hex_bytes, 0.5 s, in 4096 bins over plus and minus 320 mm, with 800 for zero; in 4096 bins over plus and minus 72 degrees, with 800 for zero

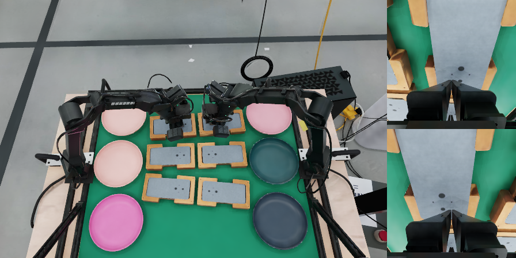R 61 940 468, -38 93 -3, 7 0 -100, 0. L -67 939 459, 39 92 2, -8 2 100, 0. Camera 989, -2 91 42, 100 2 0

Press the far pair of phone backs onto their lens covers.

8117CB8157FB7FB7FCFFF80582F81B7EE8077F7FFF
